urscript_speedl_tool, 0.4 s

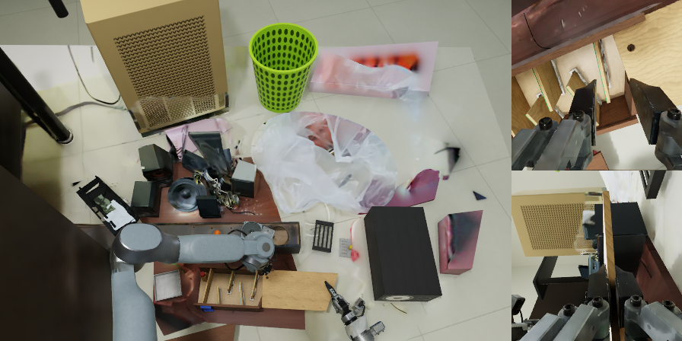R 248 1444 297, -51 0 86, 0 100 0, 5. L -10 1345 321, 0 100 0, 92 0 -40, 28. Camera 1528, -1 88 48, 100 2 0

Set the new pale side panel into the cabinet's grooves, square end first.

speedl(in_tool([-0.031, 0.000, 0.021, 0.00, 0.00, 0.00]), a=5) # right
rq_move(255) # right
speedl(in_tool([0.000, 0.000, 0.000, 0.00, 0.00, 0.00]), a=5) # left
rq_move(184) # left
